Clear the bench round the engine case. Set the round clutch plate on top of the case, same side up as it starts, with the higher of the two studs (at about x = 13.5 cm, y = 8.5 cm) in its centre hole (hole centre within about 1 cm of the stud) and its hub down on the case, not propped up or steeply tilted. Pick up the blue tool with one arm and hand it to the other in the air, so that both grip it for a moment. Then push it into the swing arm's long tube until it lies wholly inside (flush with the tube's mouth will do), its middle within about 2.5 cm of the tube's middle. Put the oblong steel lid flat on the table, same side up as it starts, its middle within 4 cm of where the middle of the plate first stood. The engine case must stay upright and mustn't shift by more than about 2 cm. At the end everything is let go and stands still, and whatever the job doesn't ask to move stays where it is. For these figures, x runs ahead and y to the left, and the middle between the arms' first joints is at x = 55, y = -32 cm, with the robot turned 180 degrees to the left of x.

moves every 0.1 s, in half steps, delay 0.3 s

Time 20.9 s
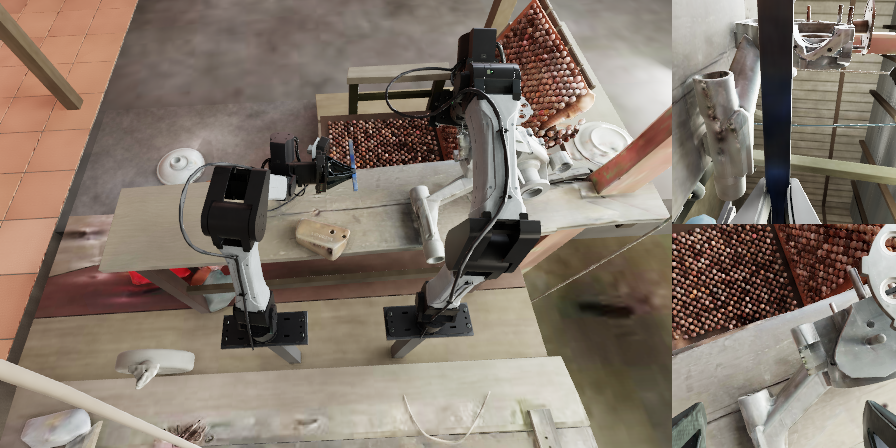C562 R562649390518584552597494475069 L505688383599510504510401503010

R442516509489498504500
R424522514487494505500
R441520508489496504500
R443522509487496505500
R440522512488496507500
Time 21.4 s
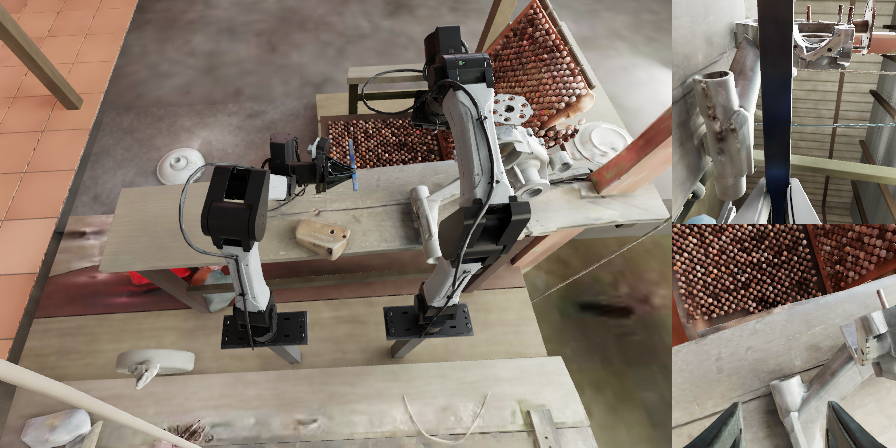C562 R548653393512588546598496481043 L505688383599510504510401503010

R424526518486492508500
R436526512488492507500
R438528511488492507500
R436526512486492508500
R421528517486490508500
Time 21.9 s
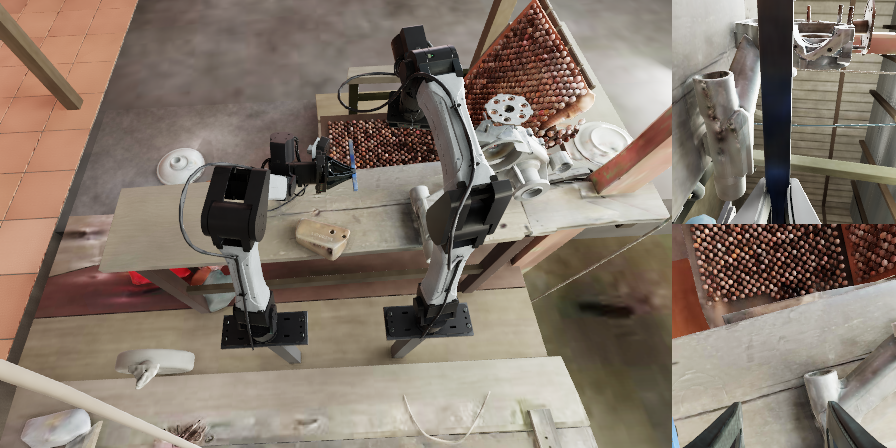C562 R537657396508591541599498486043 L505688383599510504510401503010

R435524510488492507500
R436532505488492507500
R436528507491492510500
R427526515493492511500
R434526512495492508500
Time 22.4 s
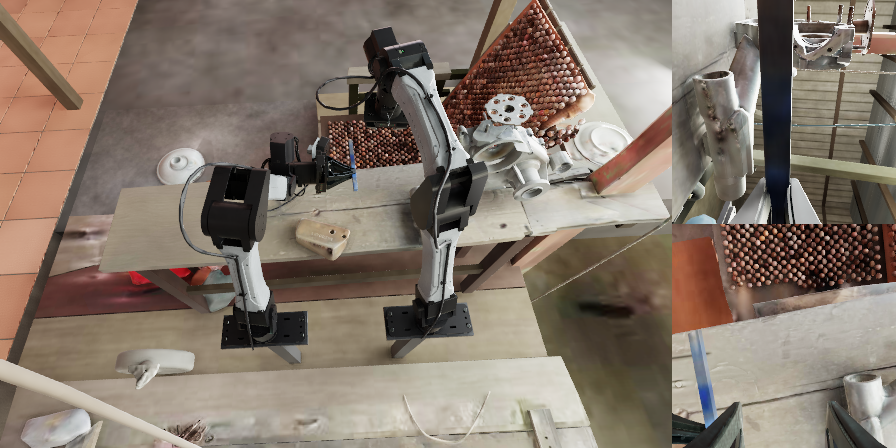C562 R523664400501594534600501493043 L505688383599510504510401503010

R448530509493492509500
R460530509493492509500
R467530508493492509500
R469532510492492507500
R471530509493492505500
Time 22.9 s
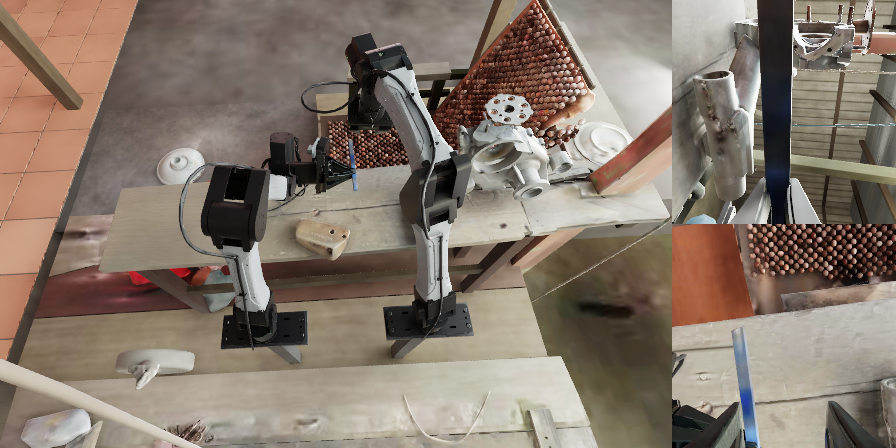C562 R513669402494595529600506499043 L505688383599510504510401503010

R474528506493492503500
R474522506495490504500
R474518506497490503500
R474516506497490503500
R476516505497492503500
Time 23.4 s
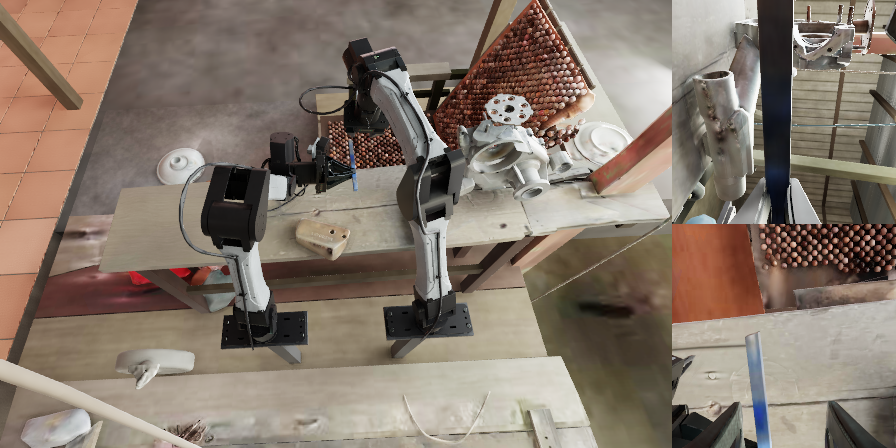C562 R510674403491596525600510500043 L505688383599510504510401503010

R480514503496492501500
R482508503498494501500
R485504501
R487504499
R487504499
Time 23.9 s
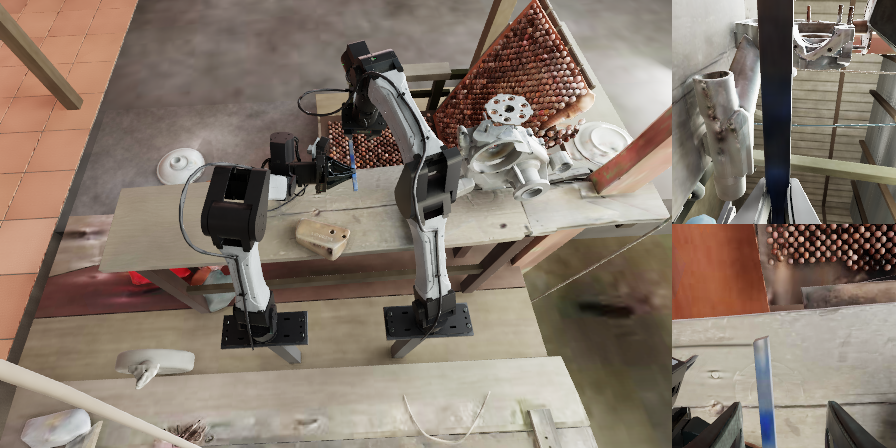C562 R508676404488597523599511503043 L505688383599510504510401503010

R487504499
R489504498
R493502498
hold
hold
hold
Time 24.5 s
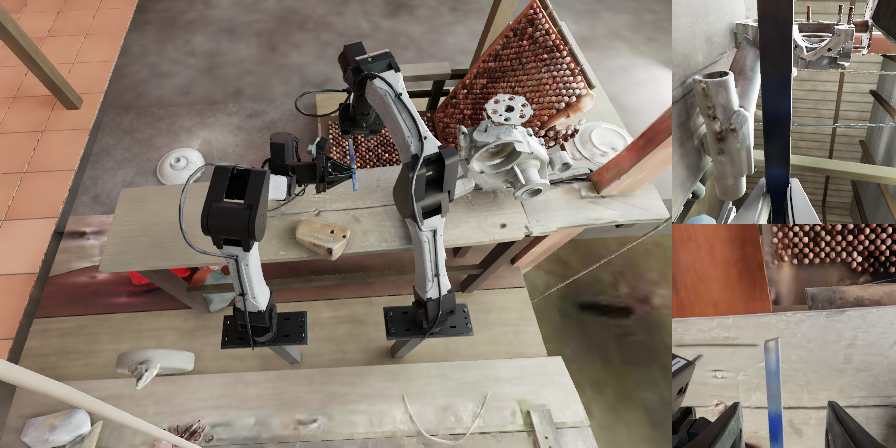C562 R507676404488597523599511505043 L505688383599510504510401503010

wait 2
R496524501496500500500
R491542504493498498500
R489550504492498497500
R489556504492496497500
R489548504492496497500
R491540505
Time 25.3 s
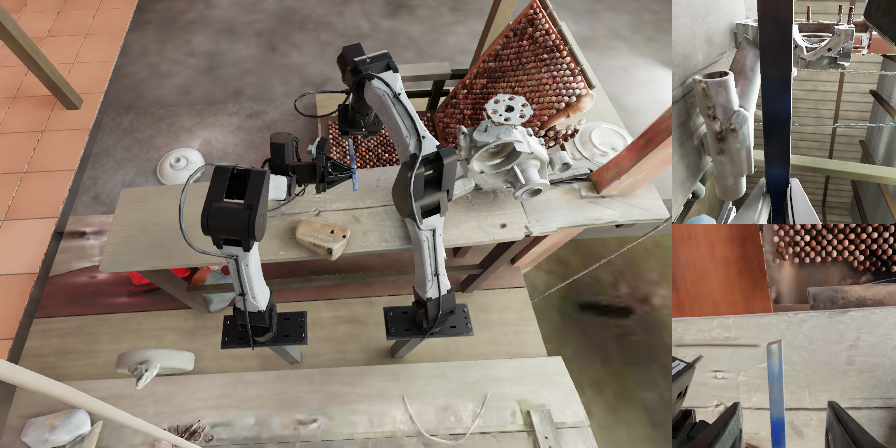C562 R506677404488597522599511505043 L505688383599510504510401503010

R491534505
R493528505497498499500
R494524502
R494524502
R495524504
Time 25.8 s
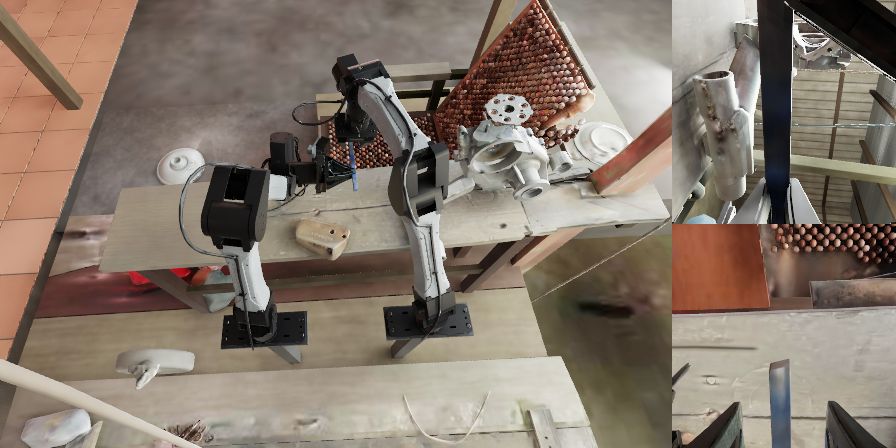C562 R504686405489598517599510506043 L505688383599510504510401503010

R496526501
R498522501
R498518501
R498512501
R499510498
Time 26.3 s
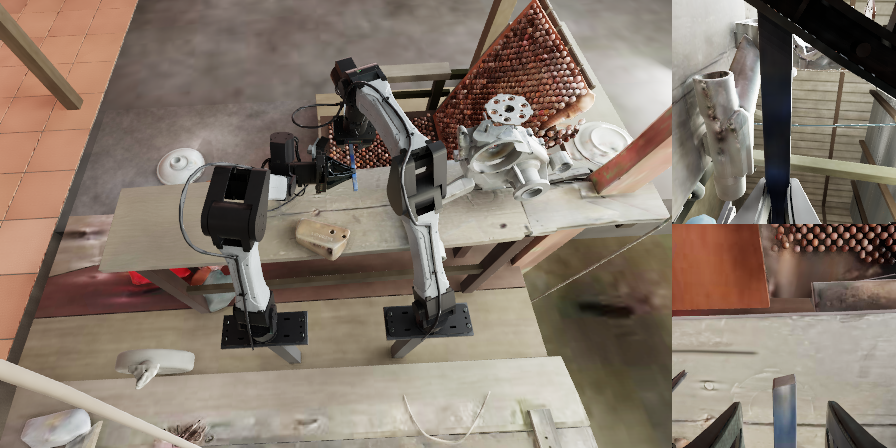C562 R504689406490598516599509507043 L505688383599510504510401503010

R499510498
R499510498
R499508498
R499506498
R499504498
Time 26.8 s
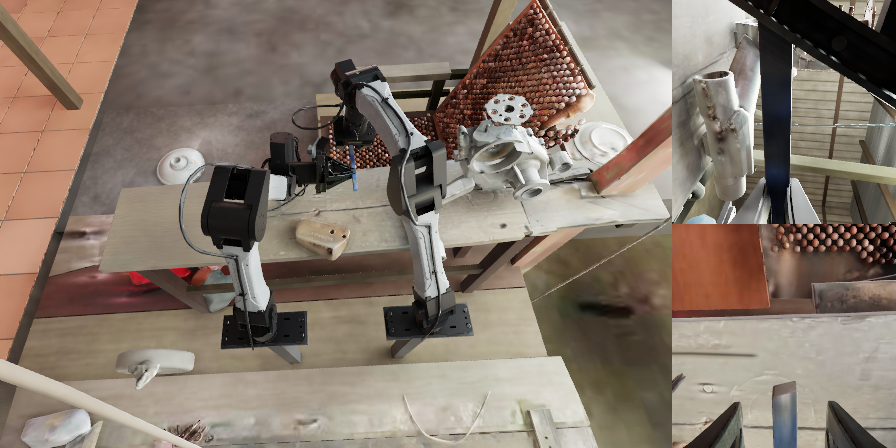C562 R503690406490598516599509507043 L505688383599510504510401503010

hold
hold
hold
R502498499500500500460
R502498499500500500460
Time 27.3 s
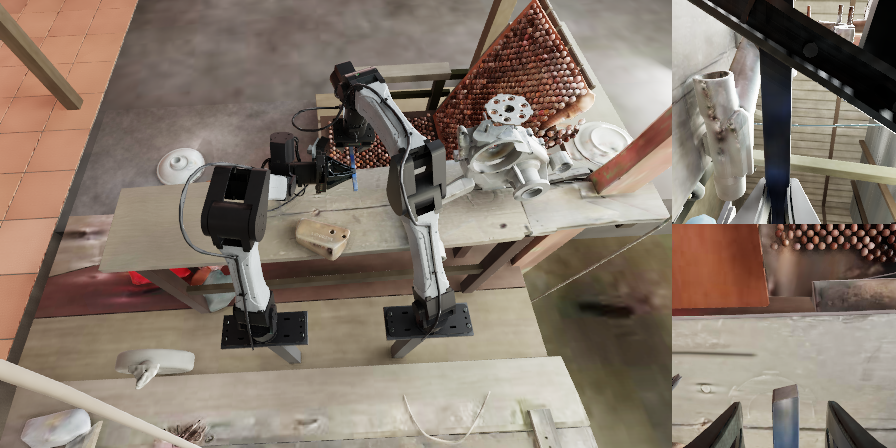C562 R503691406490598516599509507043 L505688383599510504510401503010

R502498499500500500480
R500498500500502500491
R500498500500502500491
R500498500500502500491
hold
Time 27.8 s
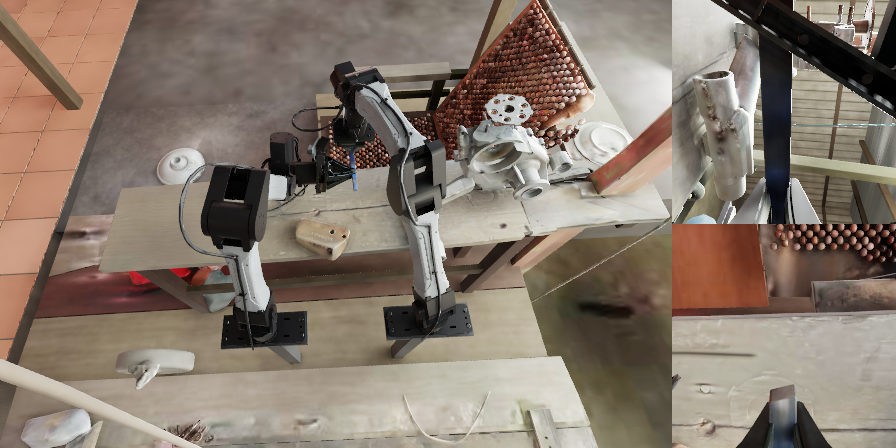C562 R503691406490598516599509507010 L505688383599510504510401503010

hold
hold
hold
L500500500500500500535
L500500500500500500535
L500500500498500501525
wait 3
L470498490503506503500
L443496481508510505500
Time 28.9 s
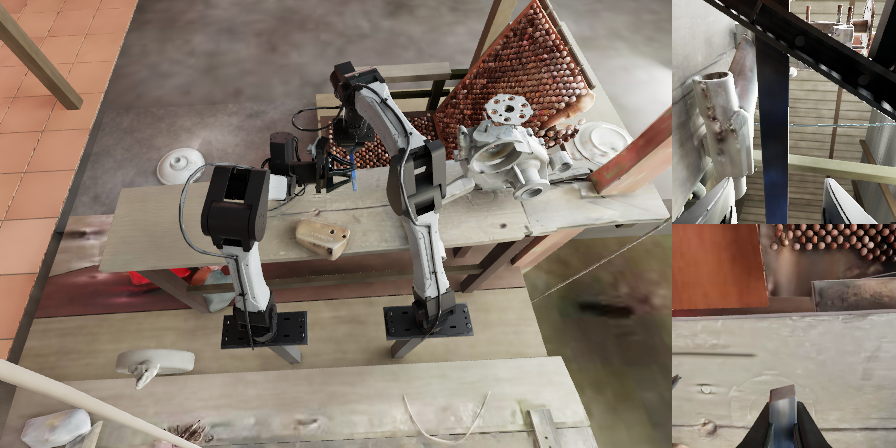C562 R503691406490598516599509506010 L505688384599510504510400502044

L418490471512512508500
L433492464508510505500
L443502440510522509540
L447512428511530513540
R527510513501498487491 L454514430512532515535
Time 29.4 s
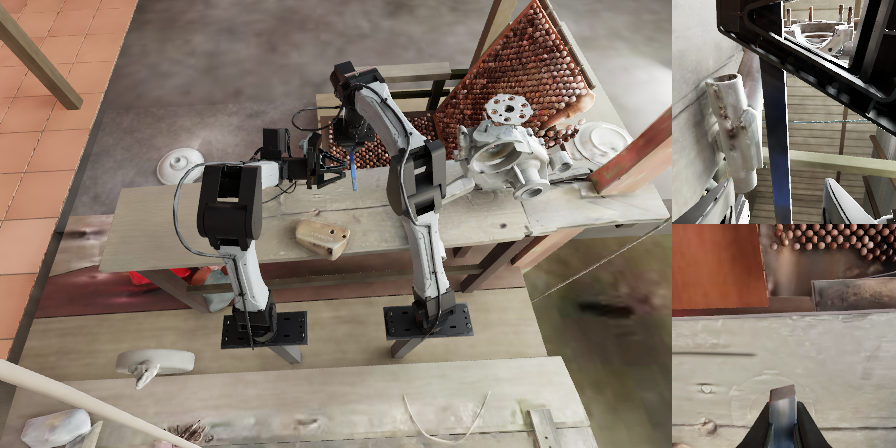C562 R503691406490598516599509506010 L499687386599513503513401496044

R552522525501498474491 L461508431515532516515
R560524529502498471491 L469498437514530514508
R576530531502498465491 L477496440514528514500
R592528533504498460491 L483498444511526513500
R586518534505500462491 L489504455504520511500
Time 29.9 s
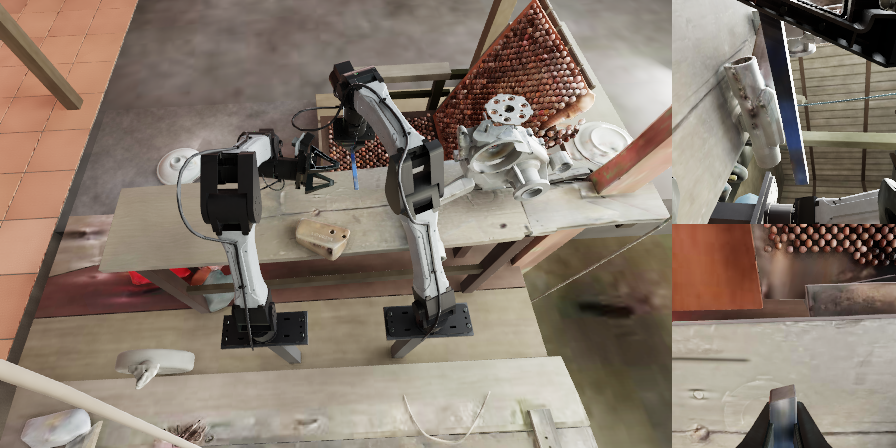C562 R505692407494599516600505508010 L493688383598519495518403483097

R588520535506498459491 L490506468507518512500
R590522539505498457491 L489510472507516512500
R581520533504498460491 L491510476506514511500
R588522539505498457491 L491508478507514512500
R595520541506498455491 L491506478509514514500
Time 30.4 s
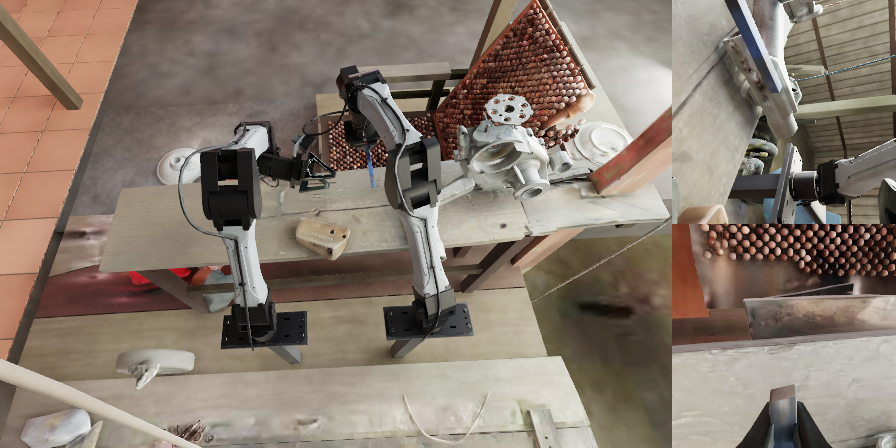C562 R517698413514598517598484508010 L490687377595527486521408467097

R585514538506498459491 L492504479509514512500
R590516539507498457491 L491500478509514514500
R593520542508498454491 L491496478511516513500
R582516535508498459491 L491494478509514512500
R585534527505500457491 L493492475509516514500
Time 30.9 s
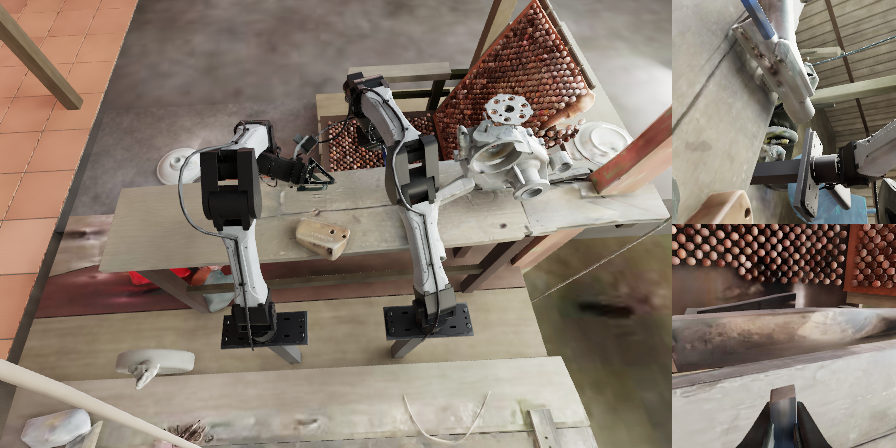C562 R530704419535592518593463510010 L489689376593533482523413457097

R587548520503500456491 L494492472512516515500
R571542512501500463491 L494488474507514512500
R571548512503500463491 L495488470515520518500
R571548512505500462491 L492492467521526522500
R559534510505500468491 L491494460525534527500
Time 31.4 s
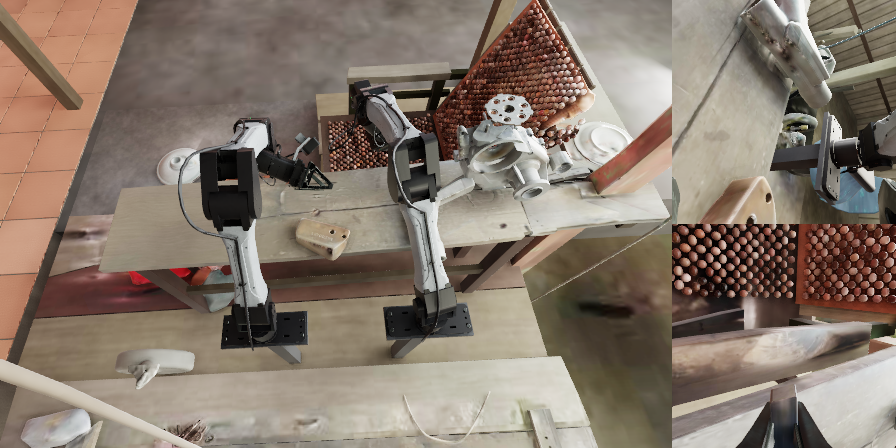C562 R541710424552583522583445510010 L488691375589541479525419447097

R546518508503500475491 L489494459527536531500
R533500507504500483491 L486496458525538531500
R527494505503500486491 L483500455523538532500
R525494499501502487491 L482500458523538532500
R526494494499502487491 L479500457521538533500
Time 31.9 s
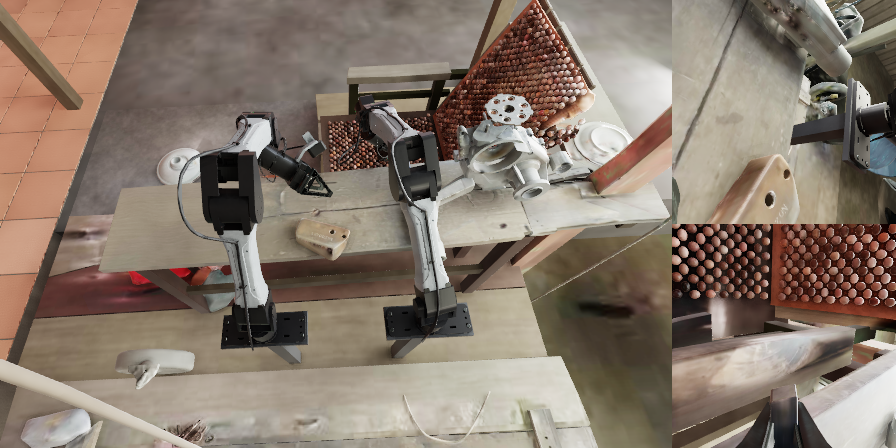C562 R548718425562575523575435510010 L487691372579555474525432431097

R521496494498502490491 L479498457518538532500
R518498495500502494491 L478498459518538532500
R508494499 L478498459517538532500
R502496499 L477498457517538532500
R498494501 L475498458517538532500
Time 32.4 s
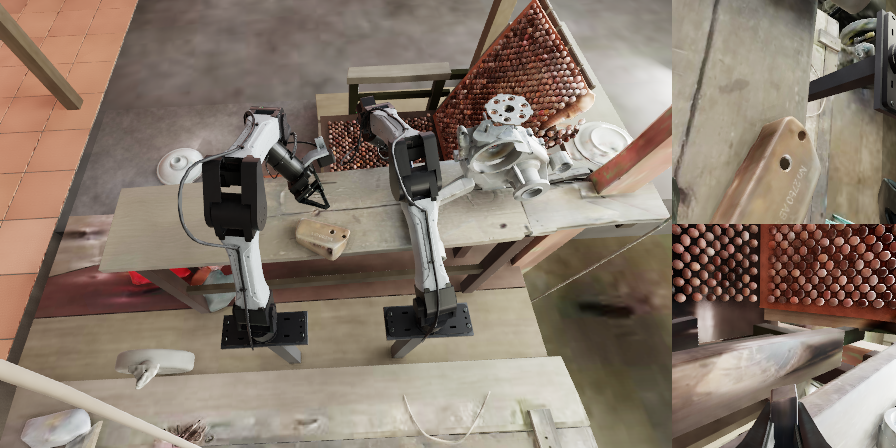C562 R550718425565572524573432510010 L486693368564570469519447418097

R496494501 L474498459518538532500
R496494501 L474500459523538532500
R496494501 L473504457525540531500
R498494501 L472506459527540532500
R498494501 L472508466529538532500
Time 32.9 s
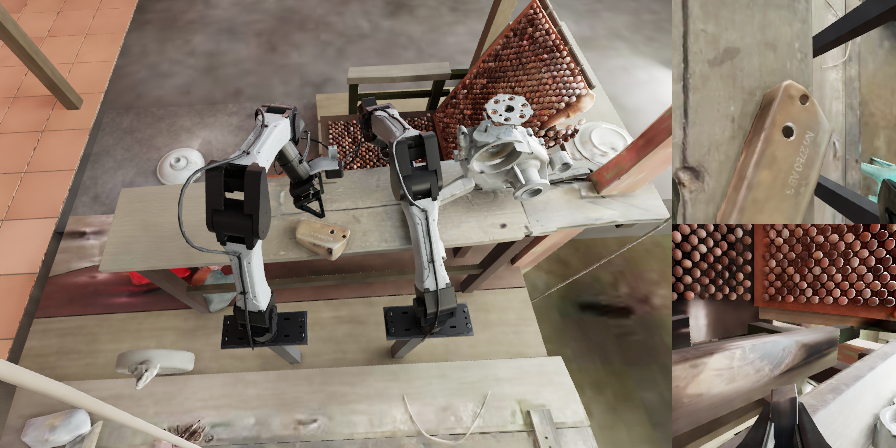C562 R552718425566571523571430509010 L485693364542585469505463407097

R498494501 L472512470529538532500
R498494501 L471512475529538532500
R498494501 L473520480531536531500
R498494501 L473522485530534529500
R498496501 L474520488522526524500
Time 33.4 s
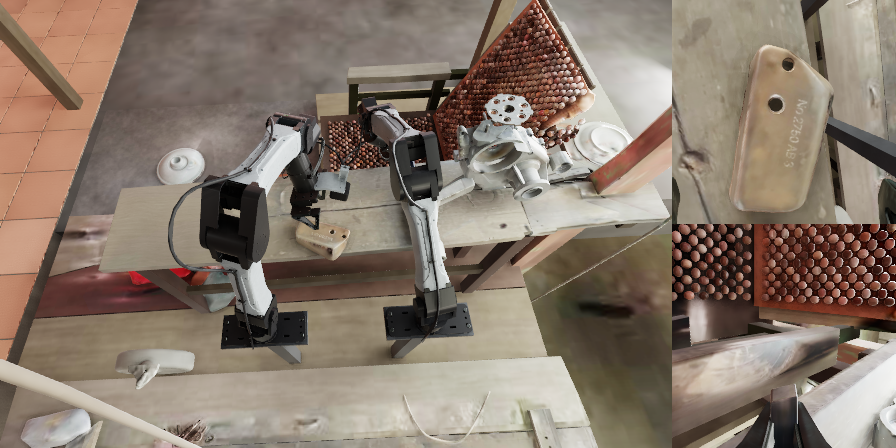C562 R552718425566571523571430509010 L483694358522595479486481403097

R499494503 L477516496518520519500
R499496503 L480518499515516518500
R498496501 L483520494513516518500
R499496503 L485518493513516517500
R499496503 L485516493515516516500
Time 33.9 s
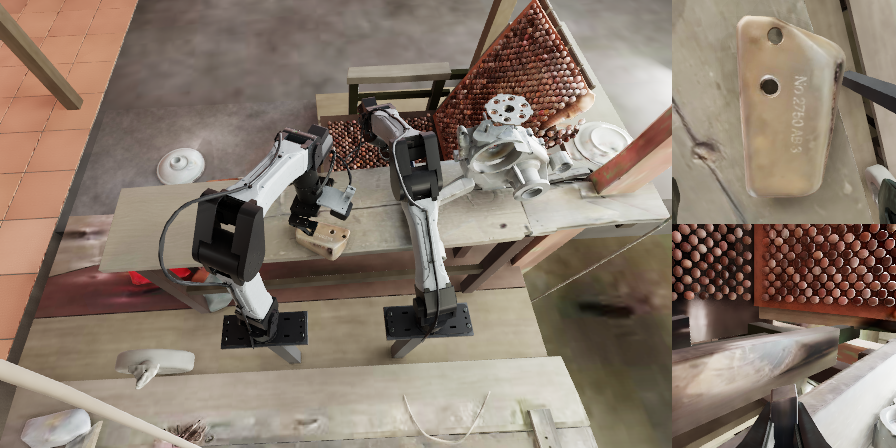C562 R552718425566571523571430509010 L482697357508599491471494404097

R500496500 L485510493511510513500
R498496501 L485504493506506511500
L485500495504502509500
L486500490501502508500
L485500489498502507500
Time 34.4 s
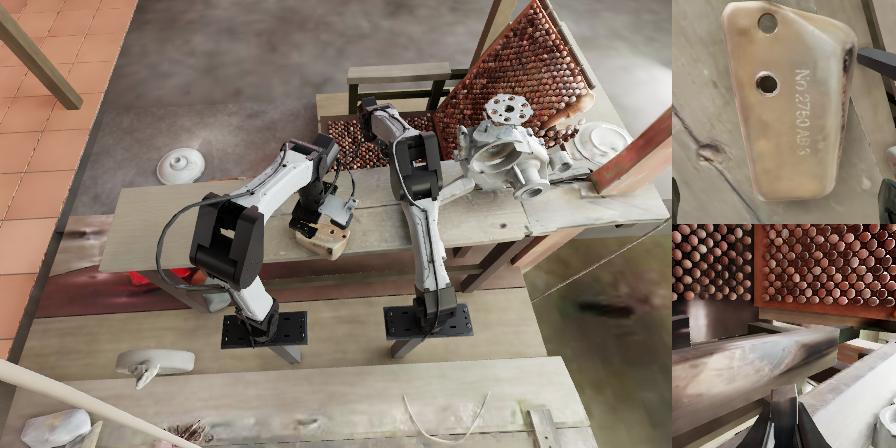C562 R552718425566571523571430509010 L481701357502600499462500407097

L486500486498502507500
L489500487498502507500
L491500486
L494500489
L495502491
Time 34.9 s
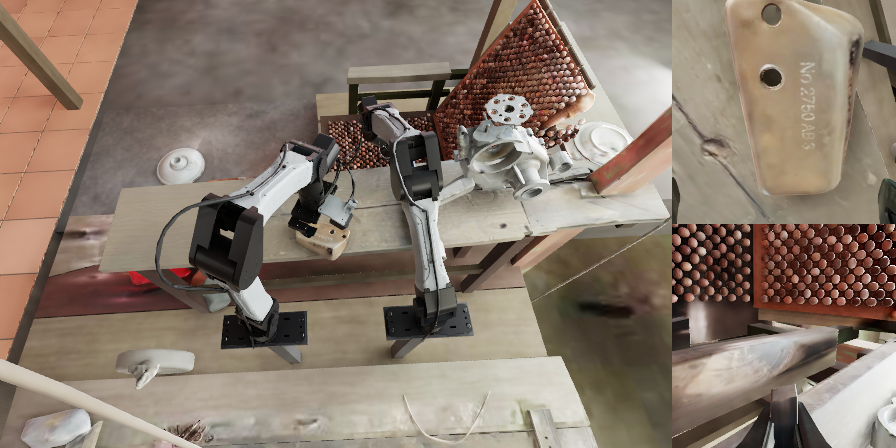C562 R552717425566571524572431509010 L481701357500600501461501408097

L496500495
L499500498
hold
hold
hold
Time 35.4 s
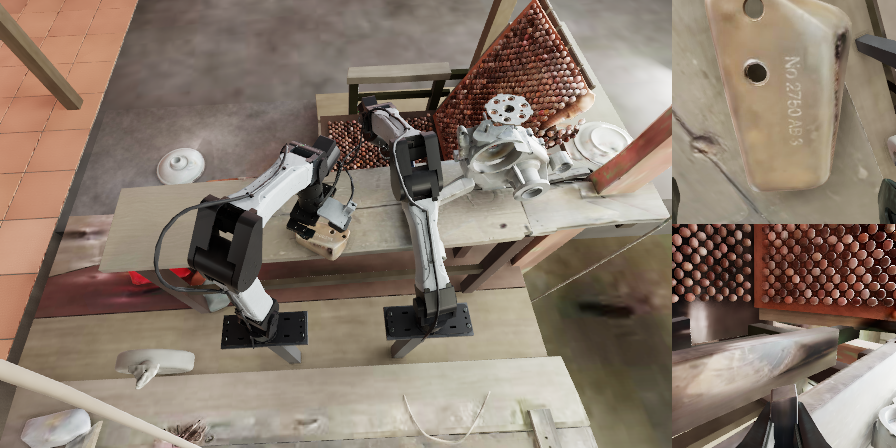C562 R552717425566571524572431509010 L479701356498600500461499408097

R498502494
R496504489
R495502487497498499491
R497496486
R496490489
R494488489
R496488489
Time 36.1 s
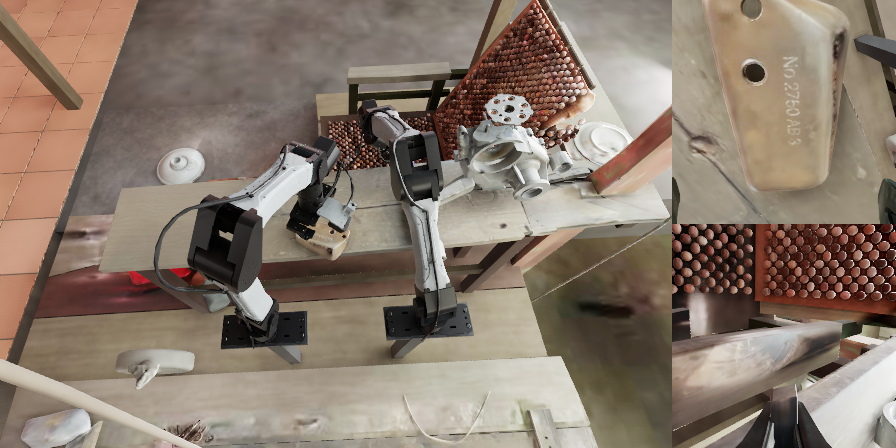C562 R552719423566571522571431510010 L479701356497600500461499408097

R495494482
R497496480
R499500475495498498491
R501502470490498497491
R502506467490498497491
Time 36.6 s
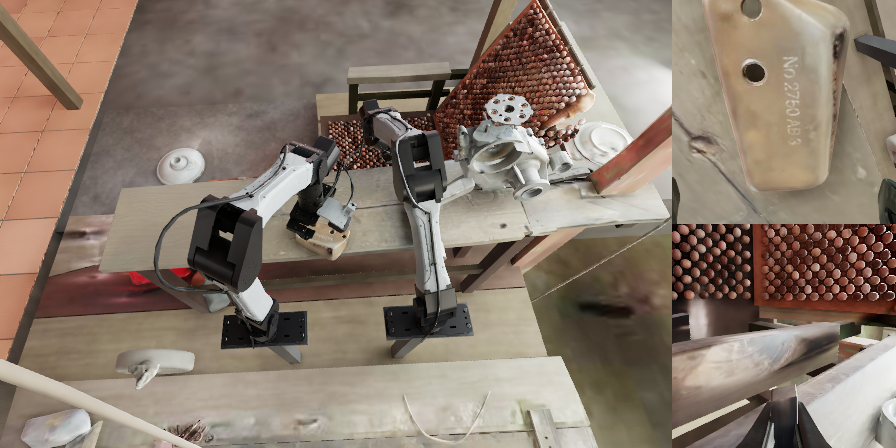C562 R552717422566571525572431506010 L479701356497600500461499408097

R504508460486498497491
R506512455483498496491
R507516452481498494491
R508518448476498494491
R508522441474498493491
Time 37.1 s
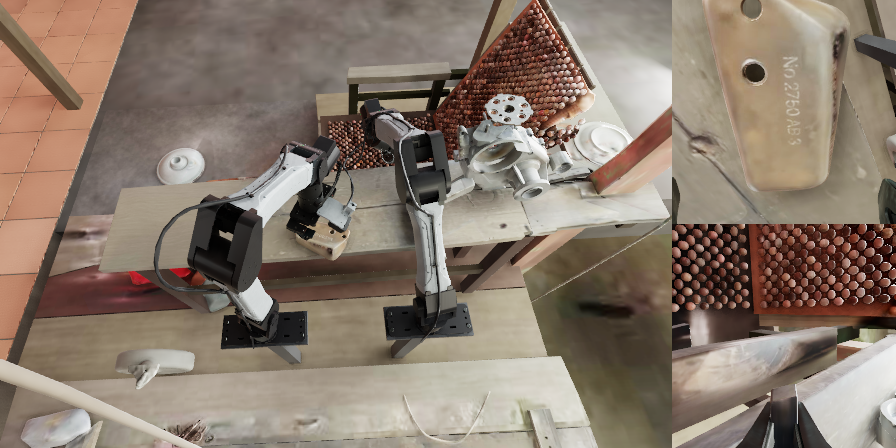C562 R552715422565570530573432502010 L479701356497600500461499408097

R509524439474498493491
R505512457483498496491
R503498473495498498491
R502492482
R500494483
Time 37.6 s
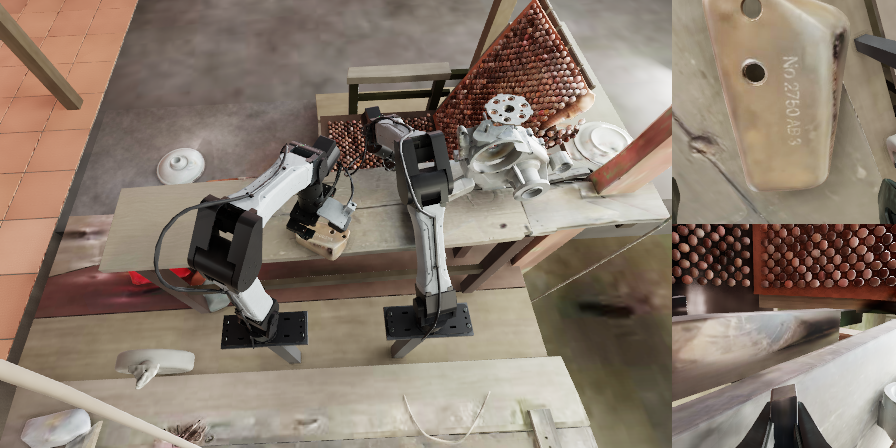C562 R553717416565571525572431507010 L479701356497600500461499408097

R499496485
R499498485
R499498485
R499498485
R497498486
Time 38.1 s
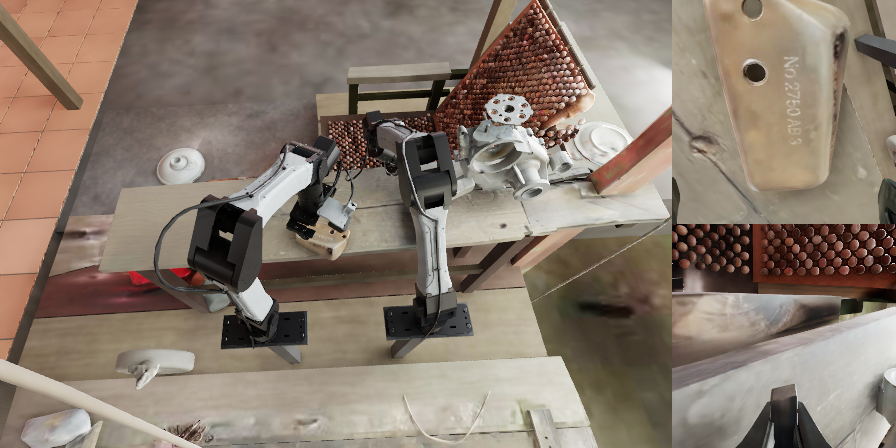C562 R554717411565572523572431508010 L479701356497600500461499408097

R497500486
R497500486
R497500486
R497498486
R497498486
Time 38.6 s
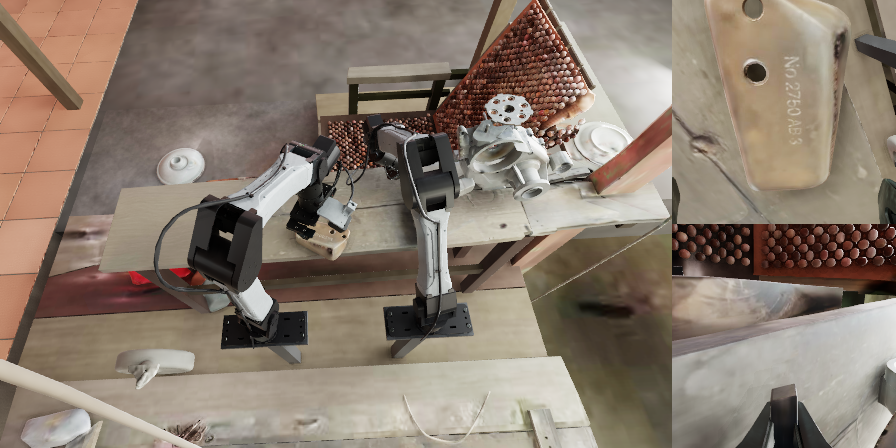C562 R554718408565572523572432509010 L479701356498600500461499408097

R498496488
R498496488
R497496486
R497498486
R497498486
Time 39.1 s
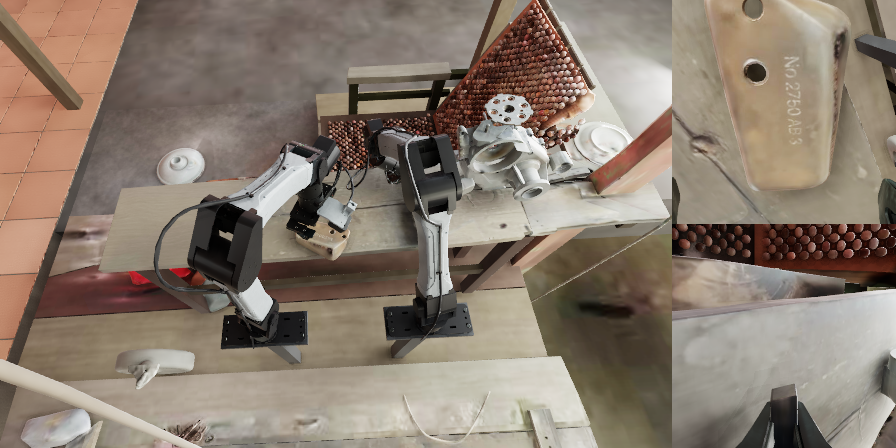C562 R554718404565572523572432509010 L479701356498600500461499408097

R497498486
R498498488
R499496487
R499496487
R498498488
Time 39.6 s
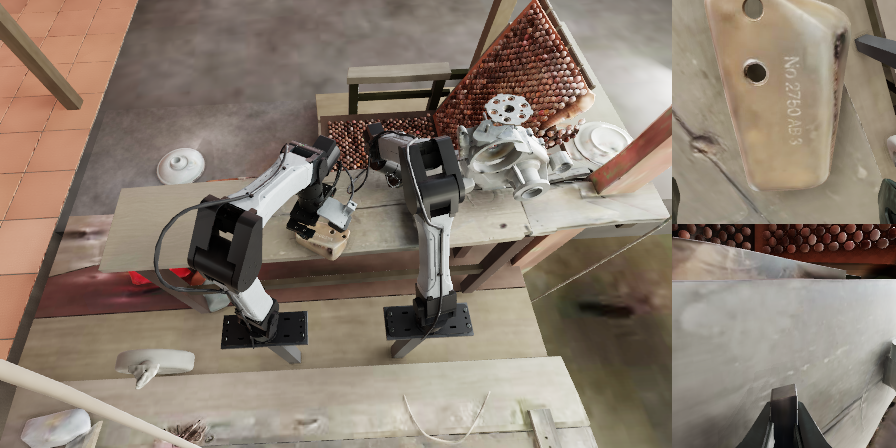C562 R554718401565572523572432509010 L480701356498600500461499408097

R499498485
R499500485
R499498485
R497498493
R497498499
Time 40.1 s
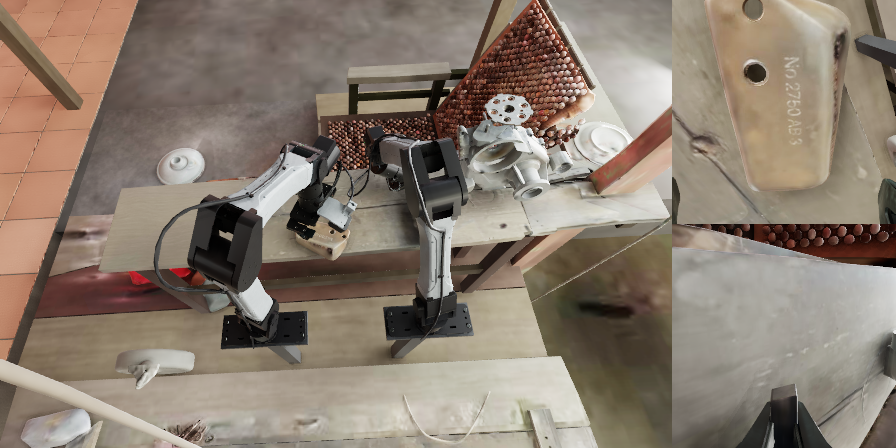C562 R555718398565572523573432509010 L480701356498600500461499408097

hold
hold
R498498501499500496519 L501508497
R498498501499500496519 L505516496500498500500
R490484502488490502527 L506524493
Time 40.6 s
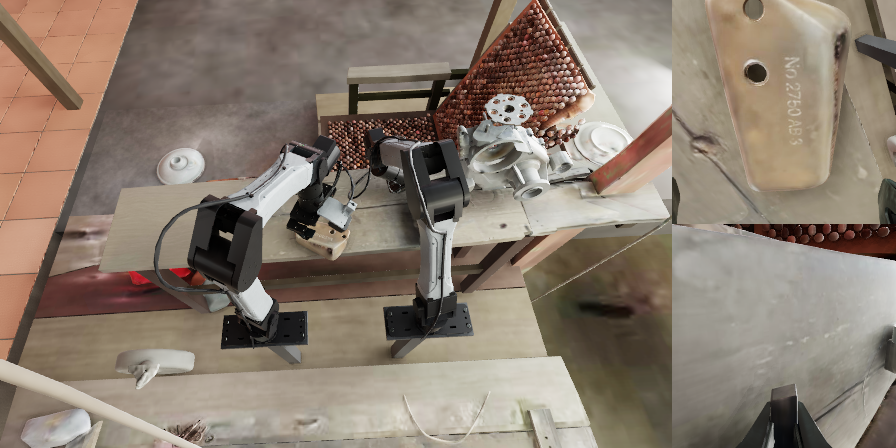C562 R555718397565572524573432508010 L480701356498600500461499408097

R481468505476482509512 L506530487
R473458508465474515540 L504536483
R466456506461470521540 L504536483496496501500
R470476494455466523540 L503536486
R479496484449466524523 L501536487
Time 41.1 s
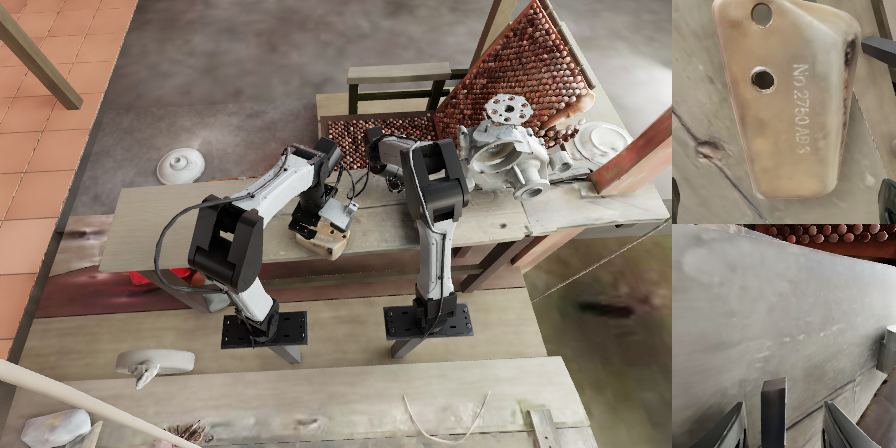C562 R554715397564573523572432515047 L481702356498600502461501408097

R481512479447466522512 L502536489
R485516482447466524500 L502536489
R483524483445466525500 L500536489
R482534481443464524500 L499536487
R481544479441464525500 L498536488
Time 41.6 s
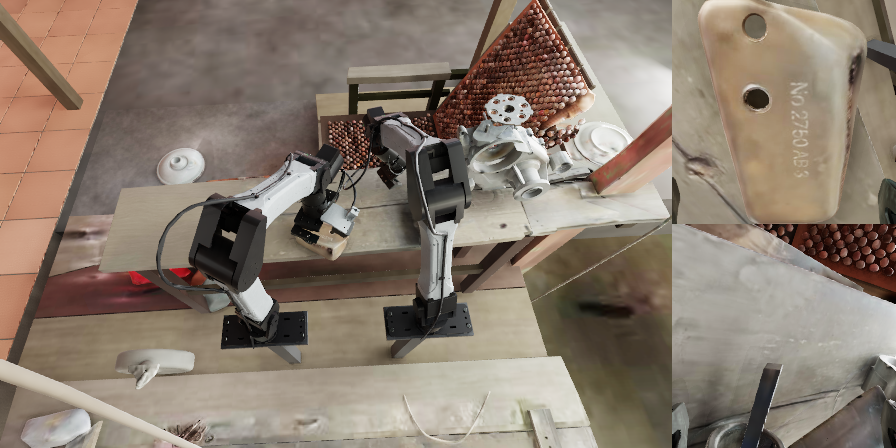C562 R549708399552583518573446542098 L482707356499600502462501408097

R482546475441464525500 L498538488
R482542475441464525500 L498538488
R482540475443466524500 L498538488
R484540474443466524500 L498534488
R487542473445468523500 L498534490
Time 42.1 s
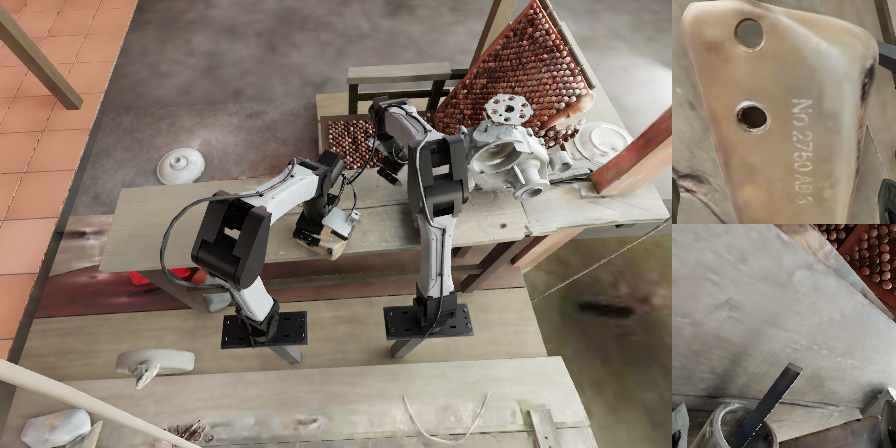C562 R546708399542591506568465564098 L482711355499600502462501408097

R491538471450474521500 L498528488
R495538470452476520500 L498530488
R495538470451476523500 L497530486
R496538472457480521500 L497528486
R496534472463486516500 L496524484494498502500
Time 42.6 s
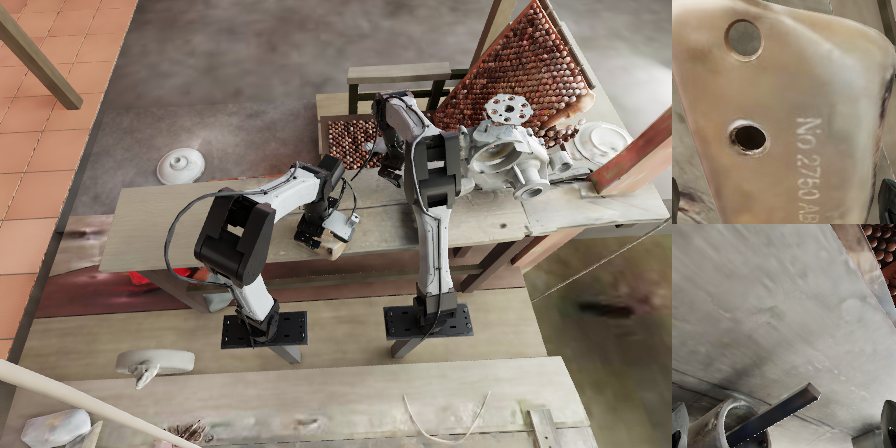C562 R544711399533594490555490583098 L482715356499600502462502408097

R496530472471492513500 L494518485
R495524476478496510500 L494516485
R494526479480498510500 L494516483494498502500
R495526481482500509500 L494516483494498502500
R496524484485500506500 L494512485
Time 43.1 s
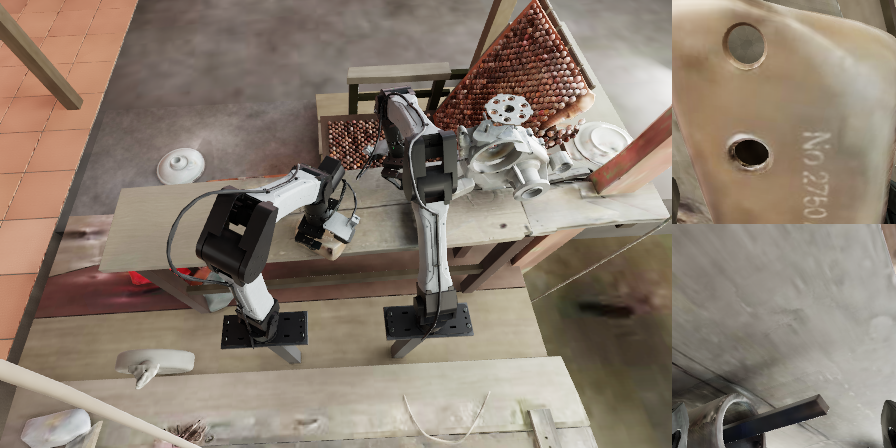C562 R545712399530594481547503588098 L482717356499600503462502408097

R498516488491500504500 L497508493
R498504494 L499504498
hold
hold
hold
